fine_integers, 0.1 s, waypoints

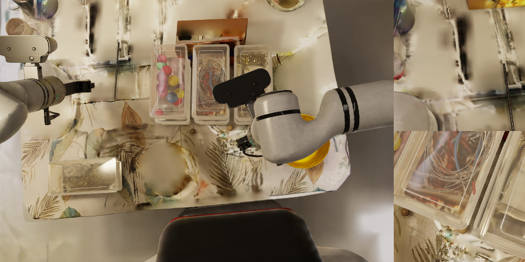R 247 -83 87, 7 2 -100, 27 -96 0, 8. L 420 295 103, 37 -6 -93, -15 -99 0, 19. Camera 147 -17 866, 17 7 -98, -10 -99 -9
24698,-8334,8656,-31030,-4244,-1118,803,41952,29465,10274,30453,-2305,5971,1921

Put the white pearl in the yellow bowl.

24163,-16104,8478,-31048,-3917,-1109,126,41997,29443,10327,30468,-2299,5913,1958
